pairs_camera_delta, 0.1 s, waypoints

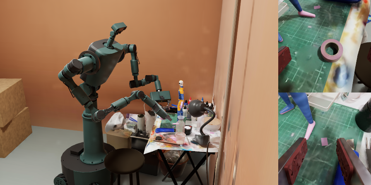R 208 177 1757, 71 59 38, 22 34 -92, 32. L 182 125 1922, 15 86 -49, -98 7 -17, 86. Base. Camera 844, 0 -94 -34

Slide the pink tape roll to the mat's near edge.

R: position x=+0 y=+0 z=+0 rotation rx=+0.2 ry=+0.4 rz=+0.0 grip=-1 | L: position x=-1 y=+3 z=+0 rotation rx=+0.1 ry=+0.2 rz=-0.3 grip=-5 | base forward=-1 left=+0 turn_left=+0.0
